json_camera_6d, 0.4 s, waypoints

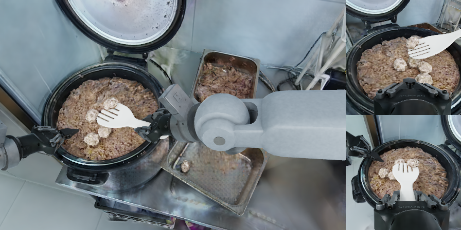R -88 27 675, -59 4 81, 56 -71 44, 33. L -282 46 740, 52 -19 83, 76 56 -35, 0. Camera 951, 0 -51 -86
{"right": {"position": [-0.088, 0.027, 0.675], "rotation": [-0.589, -0.708, -0.390, 0.556, -0.705, 0.441], "gripper": 0.033}, "left": {"position": [-0.282, 0.046, 0.740], "rotation": [0.395, -0.808, -0.437, 0.756, 0.556, -0.345], "gripper": 0.000}}

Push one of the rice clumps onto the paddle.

{"right": {"position": [-0.058, 0.063, 0.641], "rotation": [-0.674, -0.652, -0.347, 0.500, -0.748, 0.437], "gripper": 0.000}, "left": {"position": [-0.249, 0.026, 0.747], "rotation": [0.393, -0.815, -0.426, 0.770, 0.545, -0.332], "gripper": 0.000}}
